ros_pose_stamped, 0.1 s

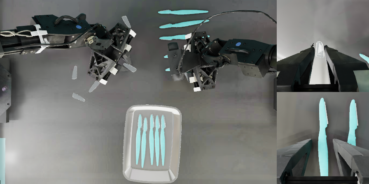R 75 -126 14, -6 35 -93, 99 17 0, 25. L 74 45 45, -21 -35 -91, 86 -51 -1, 12. Camera -12 -9 870, 1 2 -100, 1 -100 -2
right_pose: {position: {x: 0.0753, y: -0.1258, z: 0.0140}, orientation: {x: -0.634, y: -0.751, z: -0.117, w: 0.139}}
right_gripper: {position: 0.0246}
left_pose: {position: {x: 0.0742, y: 0.0452, z: 0.0452}, orientation: {x: 0.849, y: 0.486, z: -0.181, w: 0.100}}
left_gripper: {position: 0.0124}

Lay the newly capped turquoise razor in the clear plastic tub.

right_pose: {position: {x: 0.0747, y: -0.1285, z: 0.0121}, orientation: {x: -0.635, y: -0.752, z: -0.113, w: 0.137}}
right_gripper: {position: 0.0177}
left_pose: {position: {x: 0.0641, y: 0.0382, z: 0.0443}, orientation: {x: 0.802, y: 0.561, z: -0.167, w: 0.118}}
left_gripper: {position: 0.0000}
